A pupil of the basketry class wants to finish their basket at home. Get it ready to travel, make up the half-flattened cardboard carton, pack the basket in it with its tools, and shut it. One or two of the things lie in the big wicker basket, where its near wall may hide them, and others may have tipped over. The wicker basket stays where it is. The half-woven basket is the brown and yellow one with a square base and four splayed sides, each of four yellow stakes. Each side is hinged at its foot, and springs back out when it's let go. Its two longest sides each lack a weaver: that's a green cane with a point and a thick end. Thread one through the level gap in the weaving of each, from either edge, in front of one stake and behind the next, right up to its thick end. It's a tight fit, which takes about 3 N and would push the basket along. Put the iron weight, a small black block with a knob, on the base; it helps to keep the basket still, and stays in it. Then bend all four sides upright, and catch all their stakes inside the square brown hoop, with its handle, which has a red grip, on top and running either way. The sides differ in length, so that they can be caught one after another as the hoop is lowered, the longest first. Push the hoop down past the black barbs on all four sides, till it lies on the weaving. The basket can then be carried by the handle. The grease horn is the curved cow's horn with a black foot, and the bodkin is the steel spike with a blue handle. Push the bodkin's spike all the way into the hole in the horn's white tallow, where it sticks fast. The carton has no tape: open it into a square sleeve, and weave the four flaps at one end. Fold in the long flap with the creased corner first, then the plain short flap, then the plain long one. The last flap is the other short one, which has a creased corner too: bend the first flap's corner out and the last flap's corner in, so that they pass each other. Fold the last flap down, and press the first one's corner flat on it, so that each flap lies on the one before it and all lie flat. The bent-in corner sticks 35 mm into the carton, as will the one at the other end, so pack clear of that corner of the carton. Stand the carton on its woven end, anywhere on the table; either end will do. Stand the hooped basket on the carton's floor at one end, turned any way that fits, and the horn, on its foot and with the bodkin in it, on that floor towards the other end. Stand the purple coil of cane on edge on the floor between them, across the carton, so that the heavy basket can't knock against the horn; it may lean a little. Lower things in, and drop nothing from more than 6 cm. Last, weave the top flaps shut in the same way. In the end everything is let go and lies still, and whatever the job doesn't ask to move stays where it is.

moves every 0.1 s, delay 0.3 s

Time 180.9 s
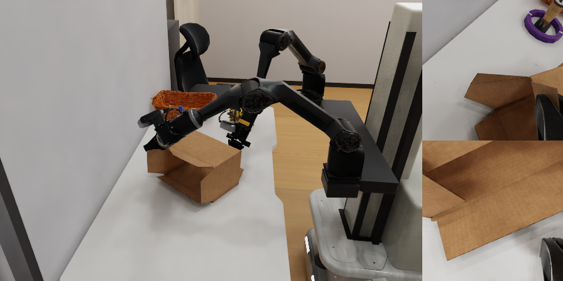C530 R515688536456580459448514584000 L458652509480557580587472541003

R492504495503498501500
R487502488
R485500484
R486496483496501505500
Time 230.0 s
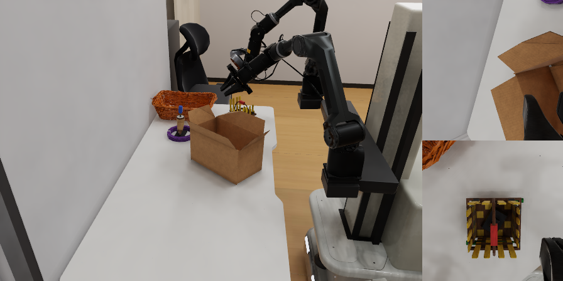C530 R537644632486598514576502564000 L510629553425565493561574528023

L508510435518481485500
L508510435518481484500
L508510435519482484500
L508510436519483485500
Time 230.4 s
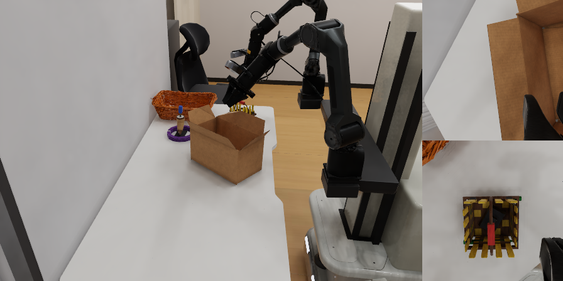C530 R538644632487598514577501564000 L512630529438578491563555555023

L508510436518483486500
L508509437517483486500
L507508437518483486500
L506507440517484487500
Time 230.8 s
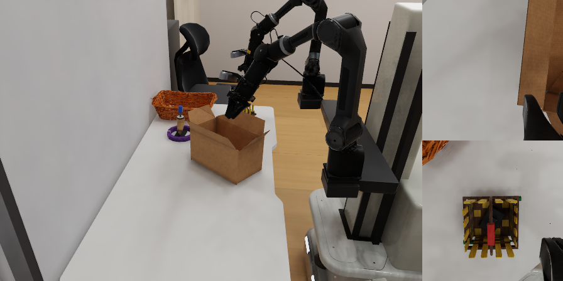C530 R538644632487598514577501564000 L514631505454589495554532578023

L505506443516485488500
L504505458513489491500
L504505470509492493500
L504505486505496496500
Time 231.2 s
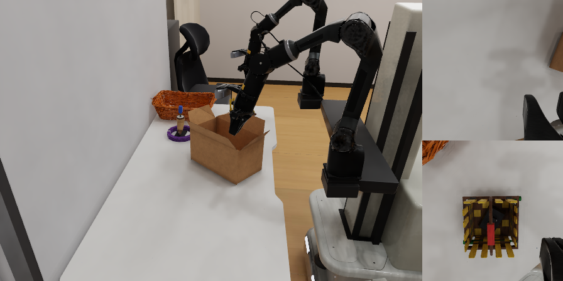C530 R538644632487598514577501564000 L515632483470595503538509592023

L503504495503499498500
L502504501
L502504502
L502504501
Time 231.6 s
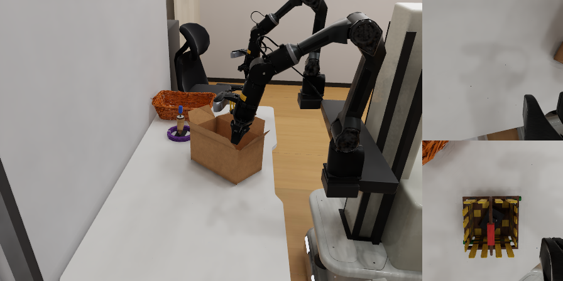C530 R538644632487598514577501564000 L515632475475596508531500595023

L501504501
L500503501
hold
hold
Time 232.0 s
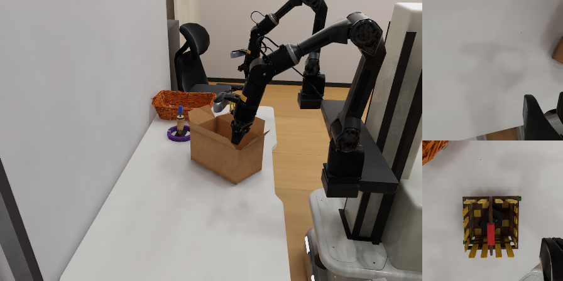C530 R538644632487598514577501564000 L516632475475597509532499595023

hold
hold
hold
hold
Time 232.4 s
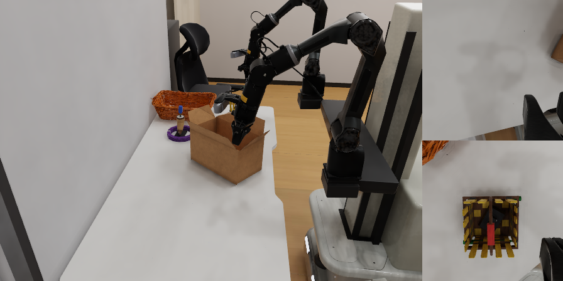C530 R538644632487598514577501564000 L516633475475596510532499595023

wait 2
R498504494500500500540
R496509489500500500540
R492519477500501500528
R487527468500501501508
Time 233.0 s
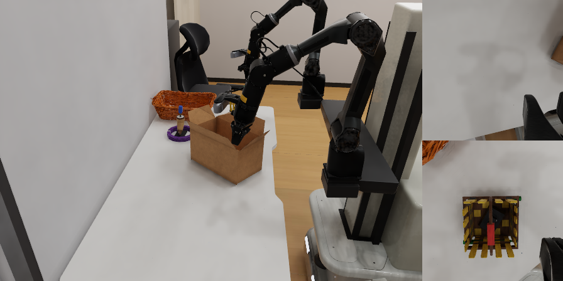C530 R538644632487598514577501564012 L516633475475596510532499595023

R485532471
R486534478
R489532489
R492530496
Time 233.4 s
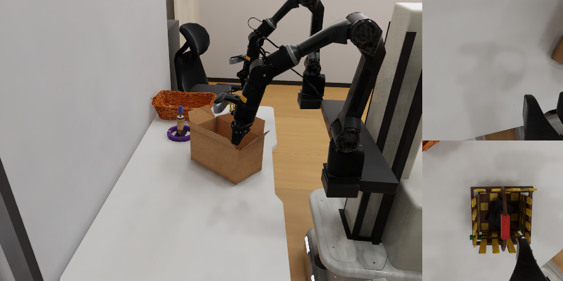C530 R536652623489598514576499565039 L516633475475596510532499595023

R494526500
R495523501
R495514500
R497507500
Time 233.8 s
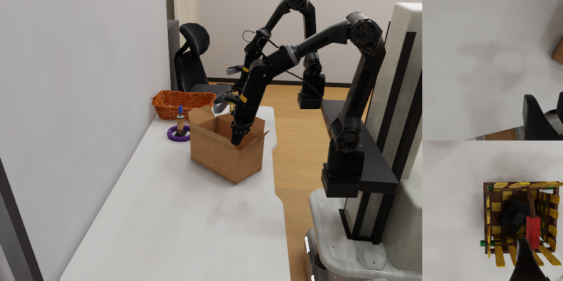C530 R533662621488598515577499564039 L516633475475596510532499595023

R498503500
R498502500
R499502500
R499502500
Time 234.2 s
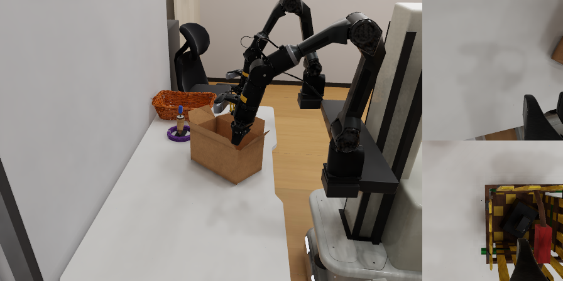C530 R533665621488598515577500564039 L516633475475596510532499595023

R499502500
hold
hold
hold
hold
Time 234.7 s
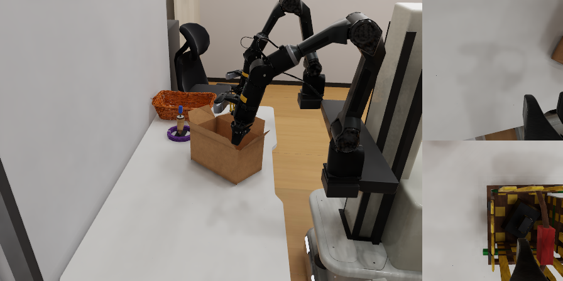C530 R532665621487598514577501564039 L516633475475596510532499595023

R500500501499500500460
R500500501499500500460
R500500500499500500477
R500500500500500500492
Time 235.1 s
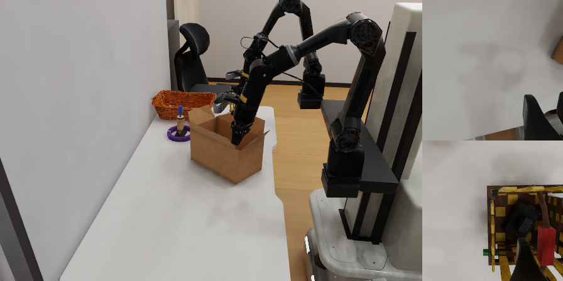C530 R532665621487598514577501564024 L516633475475596510532499595023

R500500500500500500492
R500500500500500500492
hold
hold
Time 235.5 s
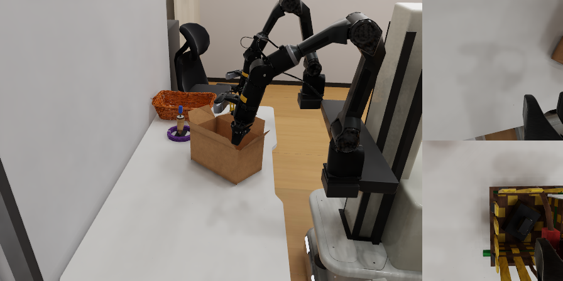C530 R532665621487598514577501564009 L516633475475596510532499595023

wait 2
R500492500
R500485500
R500478500
R499473501
R495471496501497501492
R491471490501495503492
R487460476501488504492
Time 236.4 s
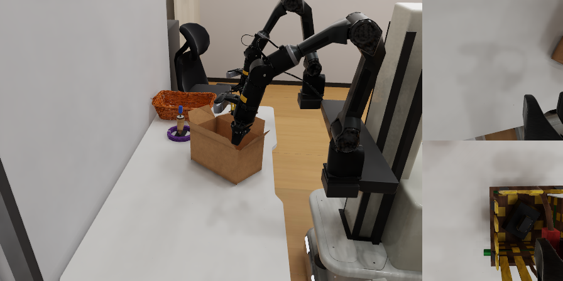C530 R534662621489598513577500564009 L516633475475596510532499595023

R485448463500482505492
R484437454500478506492
R485432450500476506492
R486433446500473506492
